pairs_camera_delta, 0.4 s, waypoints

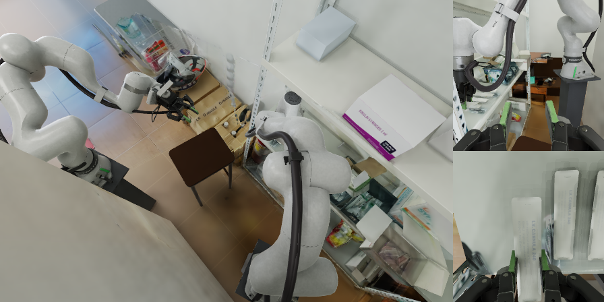R 264 -115 1275, 1 27 96, 64 74 -21, 31. L -152 -156 1077, 81 54 -22, -59 75 -31, 48. Camera 1938, 0 -37 -93

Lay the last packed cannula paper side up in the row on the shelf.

R: position x=+15 y=-8 z=+21 rotation rx=-1.2 ry=+4.4 rz=-2.5 grip=-31 | L: position x=+0 y=+0 z=+1 rotation rx=+0.1 ry=-0.2 rz=+0.0 grip=-1
